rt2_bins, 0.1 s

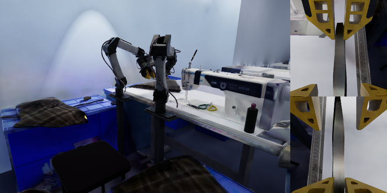R 199 10 159, -1 70 -71, 100 1 -1, 8. L 198 81 160, 2 -76 -65, -100 -4 1, 39. Camera -728 -972 410, 61 74 -28, 77 -63 1

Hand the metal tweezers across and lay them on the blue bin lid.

0 128 128 128 128 128 128 255 128 128 128 128 128 128 150
